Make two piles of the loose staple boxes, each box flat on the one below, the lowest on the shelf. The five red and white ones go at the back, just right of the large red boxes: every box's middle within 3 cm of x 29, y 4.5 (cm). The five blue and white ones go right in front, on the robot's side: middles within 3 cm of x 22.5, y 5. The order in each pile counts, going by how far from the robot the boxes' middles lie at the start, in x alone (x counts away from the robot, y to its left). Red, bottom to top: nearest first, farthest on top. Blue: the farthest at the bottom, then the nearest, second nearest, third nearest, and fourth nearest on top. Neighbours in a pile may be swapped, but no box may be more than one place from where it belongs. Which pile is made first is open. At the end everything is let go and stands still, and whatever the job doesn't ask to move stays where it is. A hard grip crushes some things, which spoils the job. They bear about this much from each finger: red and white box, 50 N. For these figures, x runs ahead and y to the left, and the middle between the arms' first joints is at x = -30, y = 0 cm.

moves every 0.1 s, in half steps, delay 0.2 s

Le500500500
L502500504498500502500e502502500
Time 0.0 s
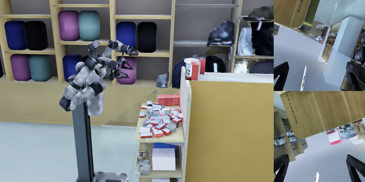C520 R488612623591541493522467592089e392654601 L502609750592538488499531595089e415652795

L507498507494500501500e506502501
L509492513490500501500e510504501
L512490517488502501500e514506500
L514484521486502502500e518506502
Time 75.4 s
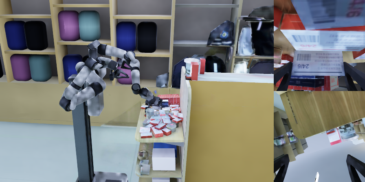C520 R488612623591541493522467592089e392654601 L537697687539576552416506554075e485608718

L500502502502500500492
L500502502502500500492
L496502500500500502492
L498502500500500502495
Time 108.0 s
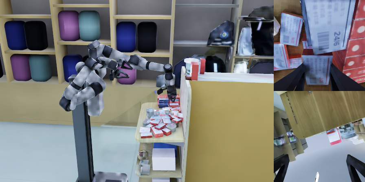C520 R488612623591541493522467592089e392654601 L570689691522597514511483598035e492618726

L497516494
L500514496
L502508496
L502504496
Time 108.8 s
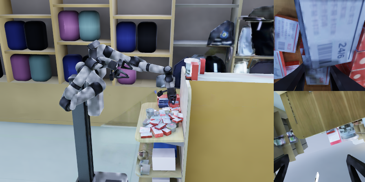C520 R488612623591541493522467592089e392654601 L570693691522597514511483598035e493620726

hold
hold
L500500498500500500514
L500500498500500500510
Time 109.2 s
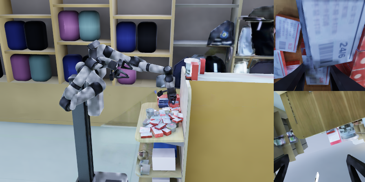C520 R488612623591541493522467592089e392654601 L570693691522597514511484598035e493620726

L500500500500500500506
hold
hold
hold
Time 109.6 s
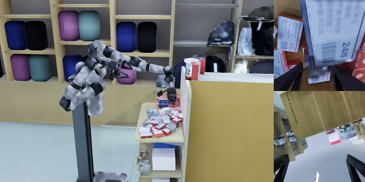C520 R488612623591541493522467592089e392654601 L570693691522597513512484598045e492619726

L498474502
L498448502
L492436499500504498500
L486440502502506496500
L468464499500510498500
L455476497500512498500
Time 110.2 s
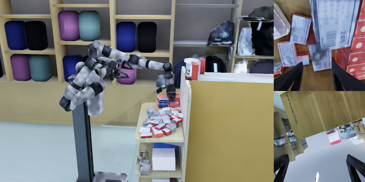C520 R488612623591541493522467592089e392654601 L566684687522597509516487598045e491614730

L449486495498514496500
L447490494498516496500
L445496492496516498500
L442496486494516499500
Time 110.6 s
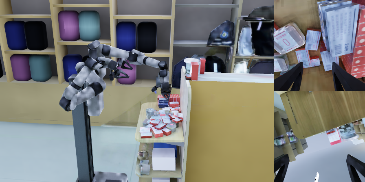C520 R488612623591541493522467592089e392654601 L555682684524597505527488596045e490610740

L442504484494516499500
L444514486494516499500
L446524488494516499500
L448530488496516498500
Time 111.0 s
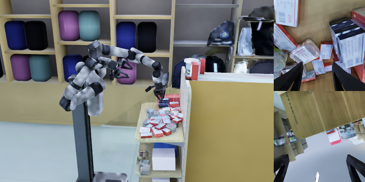C520 R488612623591541493522467592089e392654601 L543683679525597498538492592045e488609748

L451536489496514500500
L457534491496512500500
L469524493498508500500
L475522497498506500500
